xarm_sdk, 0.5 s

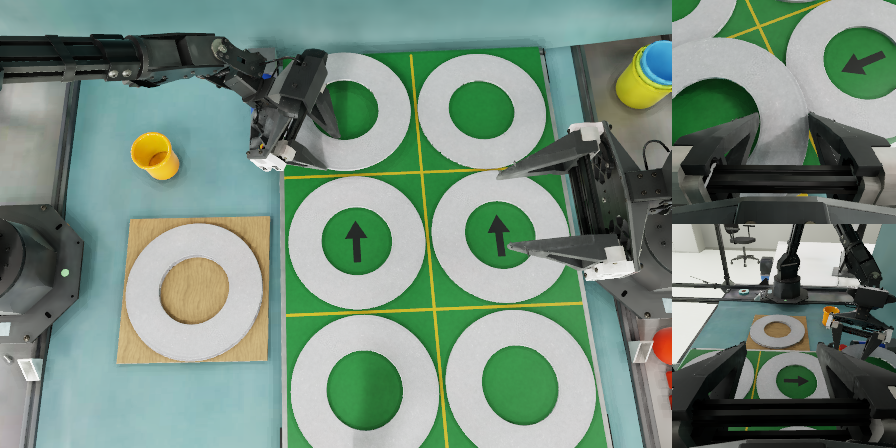R -7 -183 273, -3 99 -12, 100 3 2, 67. L 159 9 76, -28 -63 -72, -92 40 0, 48. Camera -160 -4 769, 28 0 -96, -4 -100 -1
right.set_servo_cartesian([-7.1, -183.1, 272.9, 172.2, -82.9, 99.4])
right.set_gripper_position(850)
left.set_servo_cartesian([158.6, 9.1, 76.1, 179.8, -43.7, -113.3])
left.set_gripper_position(610)

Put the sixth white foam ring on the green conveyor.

right.set_servo_cartesian([-7.2, -183.1, 273.1, 172.7, -83.0, 99.0])
left.set_servo_cartesian([168.2, -0.2, 84.2, 181.2, -44.4, -113.7])
left.set_gripper_position(478)
